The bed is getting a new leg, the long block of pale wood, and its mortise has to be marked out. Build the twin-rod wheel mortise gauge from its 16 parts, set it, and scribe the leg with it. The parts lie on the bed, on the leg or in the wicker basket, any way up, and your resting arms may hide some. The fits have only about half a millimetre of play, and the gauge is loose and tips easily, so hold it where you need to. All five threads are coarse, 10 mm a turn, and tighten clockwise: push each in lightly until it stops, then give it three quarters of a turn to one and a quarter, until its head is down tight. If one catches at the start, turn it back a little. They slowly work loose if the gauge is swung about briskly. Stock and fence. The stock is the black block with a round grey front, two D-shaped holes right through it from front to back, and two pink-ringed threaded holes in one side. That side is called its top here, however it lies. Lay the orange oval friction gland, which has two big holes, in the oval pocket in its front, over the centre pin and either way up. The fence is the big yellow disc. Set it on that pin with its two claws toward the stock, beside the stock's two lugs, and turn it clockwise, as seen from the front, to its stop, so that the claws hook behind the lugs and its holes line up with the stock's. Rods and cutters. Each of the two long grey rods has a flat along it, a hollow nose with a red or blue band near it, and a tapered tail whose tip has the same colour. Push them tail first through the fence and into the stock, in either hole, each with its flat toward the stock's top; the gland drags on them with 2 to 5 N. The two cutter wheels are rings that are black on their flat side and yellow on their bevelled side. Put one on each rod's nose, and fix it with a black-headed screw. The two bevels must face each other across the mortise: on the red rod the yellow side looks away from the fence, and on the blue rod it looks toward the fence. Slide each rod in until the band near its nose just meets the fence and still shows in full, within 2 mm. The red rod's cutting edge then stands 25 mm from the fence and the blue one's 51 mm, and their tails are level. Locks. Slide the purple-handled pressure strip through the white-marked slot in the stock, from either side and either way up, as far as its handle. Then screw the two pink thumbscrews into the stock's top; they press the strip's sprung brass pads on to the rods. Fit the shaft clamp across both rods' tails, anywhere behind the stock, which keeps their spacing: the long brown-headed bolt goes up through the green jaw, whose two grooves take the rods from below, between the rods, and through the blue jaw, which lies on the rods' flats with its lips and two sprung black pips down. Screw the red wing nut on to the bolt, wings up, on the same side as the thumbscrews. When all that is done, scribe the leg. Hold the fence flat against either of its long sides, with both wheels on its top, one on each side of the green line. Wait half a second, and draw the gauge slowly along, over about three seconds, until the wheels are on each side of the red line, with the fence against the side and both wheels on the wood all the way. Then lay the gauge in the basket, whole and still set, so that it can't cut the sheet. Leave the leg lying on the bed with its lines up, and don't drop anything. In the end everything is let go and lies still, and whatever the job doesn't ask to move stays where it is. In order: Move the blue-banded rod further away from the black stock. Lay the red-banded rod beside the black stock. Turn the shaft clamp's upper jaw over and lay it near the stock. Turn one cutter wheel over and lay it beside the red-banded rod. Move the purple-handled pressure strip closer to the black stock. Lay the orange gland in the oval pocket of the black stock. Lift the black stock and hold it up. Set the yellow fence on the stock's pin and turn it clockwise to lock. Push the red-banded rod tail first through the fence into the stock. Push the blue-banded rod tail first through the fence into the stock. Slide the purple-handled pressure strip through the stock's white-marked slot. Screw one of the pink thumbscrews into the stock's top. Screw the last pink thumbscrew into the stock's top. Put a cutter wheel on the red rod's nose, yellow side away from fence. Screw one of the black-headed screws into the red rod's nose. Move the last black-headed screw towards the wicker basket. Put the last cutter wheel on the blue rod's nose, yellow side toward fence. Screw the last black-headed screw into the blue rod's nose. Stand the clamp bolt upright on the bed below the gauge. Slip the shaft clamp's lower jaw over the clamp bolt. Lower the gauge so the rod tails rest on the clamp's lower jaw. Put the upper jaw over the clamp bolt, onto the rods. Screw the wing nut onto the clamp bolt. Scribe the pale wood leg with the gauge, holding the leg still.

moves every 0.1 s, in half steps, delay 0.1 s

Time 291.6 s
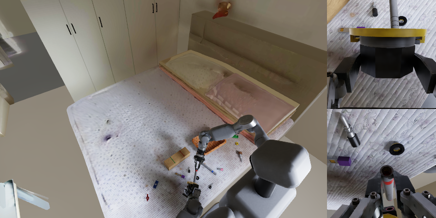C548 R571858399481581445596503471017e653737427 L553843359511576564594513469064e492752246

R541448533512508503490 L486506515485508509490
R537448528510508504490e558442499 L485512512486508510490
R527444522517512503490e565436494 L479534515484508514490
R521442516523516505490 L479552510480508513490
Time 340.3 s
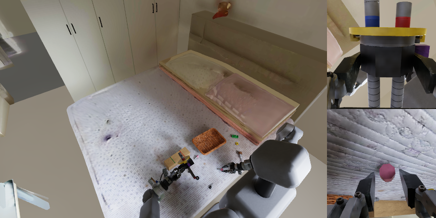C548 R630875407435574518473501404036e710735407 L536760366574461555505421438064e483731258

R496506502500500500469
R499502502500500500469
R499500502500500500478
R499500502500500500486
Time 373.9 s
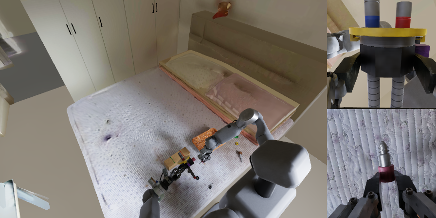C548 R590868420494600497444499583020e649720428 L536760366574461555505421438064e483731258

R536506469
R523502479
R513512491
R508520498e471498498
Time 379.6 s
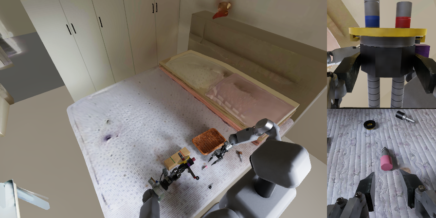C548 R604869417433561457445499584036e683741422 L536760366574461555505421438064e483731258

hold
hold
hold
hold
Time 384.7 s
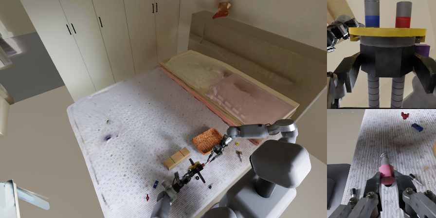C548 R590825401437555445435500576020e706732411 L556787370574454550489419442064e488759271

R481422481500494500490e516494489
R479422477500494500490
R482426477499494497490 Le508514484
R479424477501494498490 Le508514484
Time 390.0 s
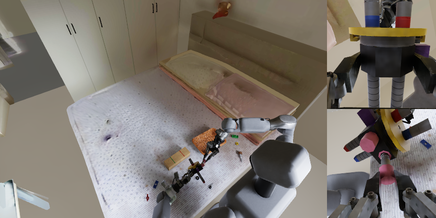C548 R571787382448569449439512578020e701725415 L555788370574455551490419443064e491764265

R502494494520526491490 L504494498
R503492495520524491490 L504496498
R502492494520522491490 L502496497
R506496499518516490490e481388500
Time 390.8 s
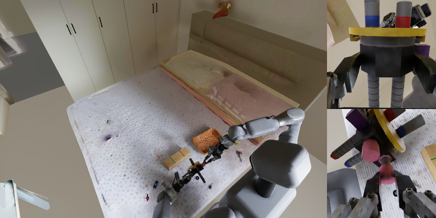C548 R571786379446580475460502592020e699705414 L556787370574454550489419442064e491764265

R494504498e483464501
R494506498e481456500
R498506503 L497504501
R497506501 L499504502
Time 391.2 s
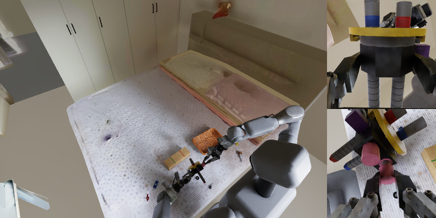C548 R569786378445580475460502592020e697701414 L556787370574454550489419442064e491764265

R497504501e488478500
Re491480499
hold
hold
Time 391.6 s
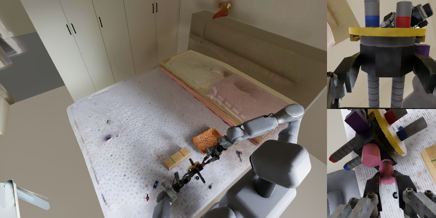C548 R569787378446580475460501592020e695697414 L556788370574455550490419442064e491764265

hold
R502500501498500499514
R502500501498500499513
R500500500500502500511
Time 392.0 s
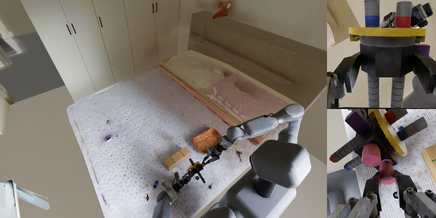C548 R569787378446580475460502592025e695697414 L556788370574455550490419442064e491764265

hold
hold
hold
hold
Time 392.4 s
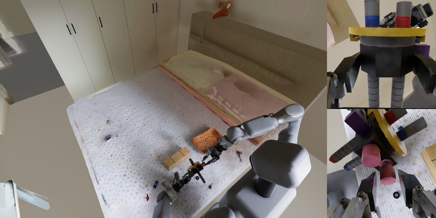C548 R569787378446580475461502592032e696698414 L556788370574455550489419442064e491764265

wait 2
R500500500494500513500
R497500501487500527500
R504506498482500531500
R505508496484502530500
R503508499482502529500
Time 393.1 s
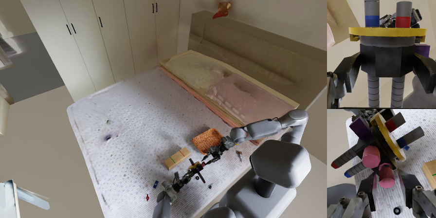C548 R568786378432566469459500591032e706707410 L556788370574455550489419442064e491764265

R504506500482502531500
R504510505484502530500
R506512502482502529500
R505512503526482533500
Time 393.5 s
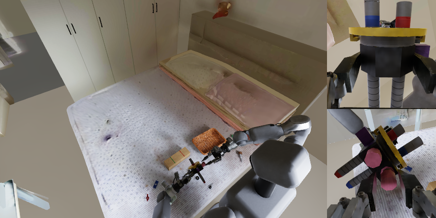C548 R568785377418543462458500591032e713715405 L556788370574455550489419442064e491764265

R507514504570466535500
R500502500582460538500
R499500502584460539500
R500500500582460538500e506518494
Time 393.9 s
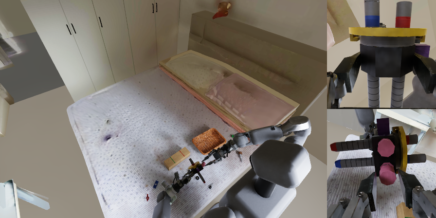C548 R568787378417540462446454570032e714717405 L556788370574455550489419442064e491764265

R498498499582460538500e508520495
R497496501581460540500
R499498497581460540500
R500500500581460540500
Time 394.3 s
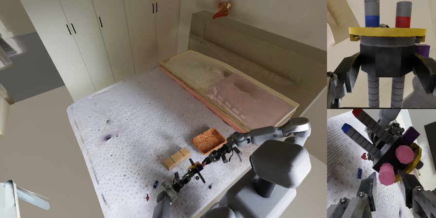C548 R568787378417540462457410498032e715719404 L556788370574455550489419442064e491764265

R500500500582460538500
R501500503582460538500
R500498500582460538500
R499500502584460539500e506514494
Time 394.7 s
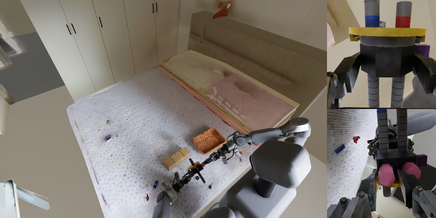C548 R568787378417541462495426433032e715720404 L556788370574455550489419442064e491764265

R498498499583460541500e506516494
R501500498581460540500
R502502497582460538500
R500500500545478522500
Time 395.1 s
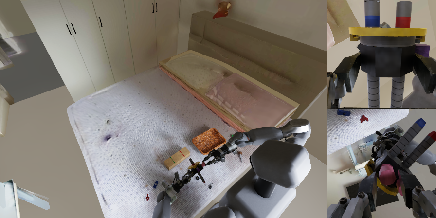C548 R568787378417540462535486407032e716721403 L556788370574455550489419442064e491764265

R499498497508496503500
R501500498499500497473
R500500500500500500473
R499500502500500500481
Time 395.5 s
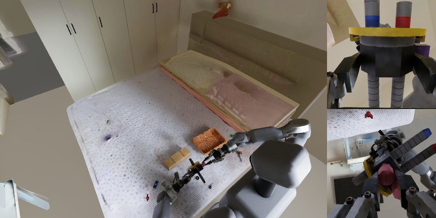C548 R568787378417541462541498409023e716721403 L556788370574455550489419442064e491764265

R499500502500500500485
R500500500500500500485
R500500500500500500485
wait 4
R498502499
R497502498
R497502498461518483490
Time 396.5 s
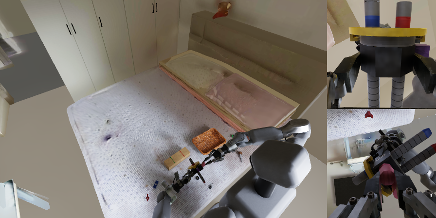C548 R568787378417540462541498409021e715721403 L556788370574455550489419442064e491764265

R498500496421536464490
R498502496411540461490
R498502496413540462490
R498502496413540462490
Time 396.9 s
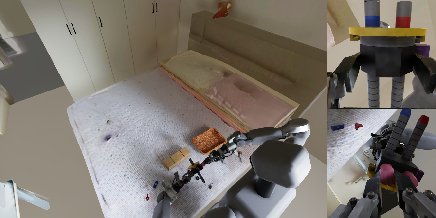C548 R568787378417539461509441420020e715722404 L556788370573455550490419442064e491764265

R498500496413538462490
R499500497413538462490
R498502499413540462490e505514496
R498502499413540462490e505514496
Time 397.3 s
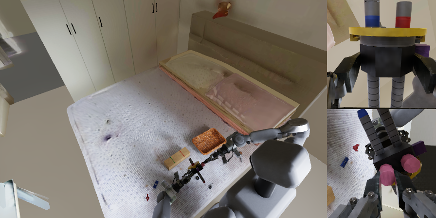C548 R567787378416538461468408478020e715722404 L556788370573455551490419442064e491764265

R499500497413540462490 L502498497
R498500499413540462490 L502498497
R498500499413542462490 L504498498
R498502499413540462490
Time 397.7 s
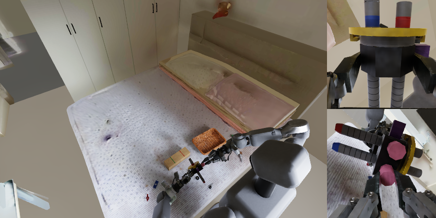C548 R567787378415537462447431550020e715723404 L556788370573455551490419442064e491764265

R498502499413540462490
R498502499414540460490
R498502499414540460490 L501498498
R500502500413540462490e506512494 L503496499
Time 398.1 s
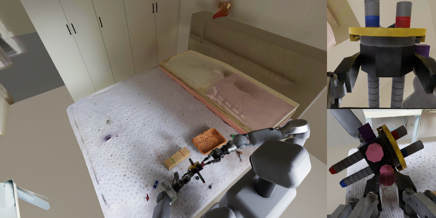C548 R567787377415537464460498592020e715723403 L556788370574455551490419442064e491764265

R500502500413540462490e506514494 L503496499
R500504500413542462490 L501496498
R498504499414540460490
R499504497414540460490
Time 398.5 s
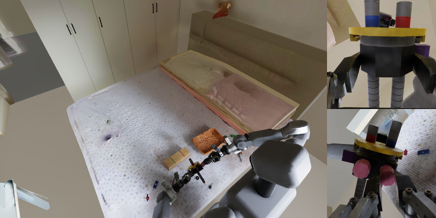C548 R566787377415538464498565576020e716725403 L556788370574455551490419442064e491764265

R499504497416540461490
R499502497415540463490
R499502497413540462490
R501502498453520477490
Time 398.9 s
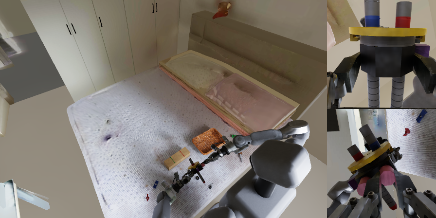C548 R566788377415540465534592522020e716725403 L556788370574455551490419442064e491764265

R501502498492502495490
hold
hold
hold
R500502500500500500514
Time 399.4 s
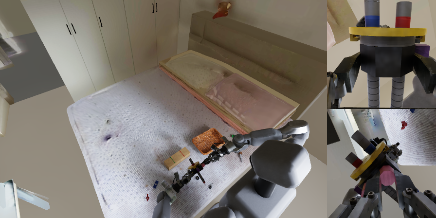C548 R566788377416540464543590500020e715725403 L556788370574455550490419442064e491764265

R500502500500500500513
R500502500500500500511
L498504503
L499504502
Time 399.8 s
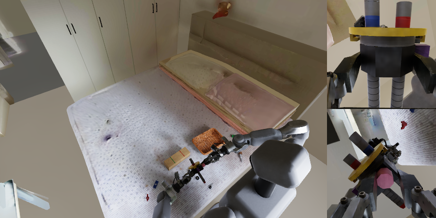C548 R566788377416541464543590500032e715725403 L556787370574454550489419442064e491764265

L499504502
L499504502
hold
hold
hold
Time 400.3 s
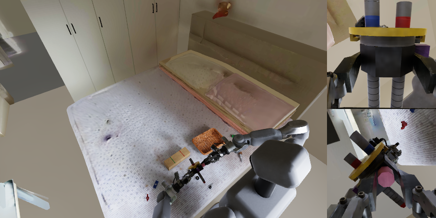C548 R566788377416540464543590500032e715725403 L556787370574455550489419442064e491764265

R500500500499500502500
R502498501498498503500
R503500499536480518500
R502500501573464534500
R499496497581460540500
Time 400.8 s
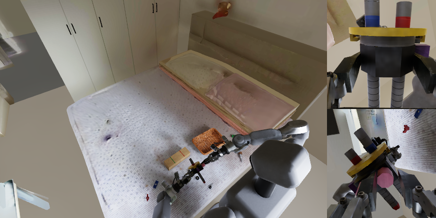C548 R566788378416539464533592523032e715725403 L556787370574455550489419442064e491764265

R501498498584460539500
R500498496582460538500
R500498496582460538500
R502500497582460538500
